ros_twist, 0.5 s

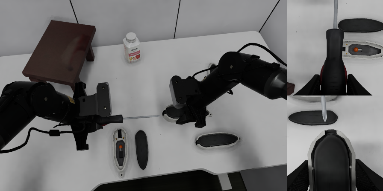R 288 -103 151, 2 43 -90, 100 -4 0, 50. L 276 125 180, 20 -34 -92, -98 -2 -21, 32. Camera 29 29 693, 52 -6 -86, -11 -99 0

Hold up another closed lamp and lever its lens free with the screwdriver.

right_twist: {linear: {x: -0.005, y: 0.010, z: 0.013}, angular: {x: 0.00, y: 0.00, z: 0.02}}
right_gripper: {position: 0.036}
left_twist: {linear: {x: 0.001, y: -0.001, z: 0.000}, angular: {x: 0.00, y: 0.00, z: 0.00}}
left_gripper: {position: 0.018}
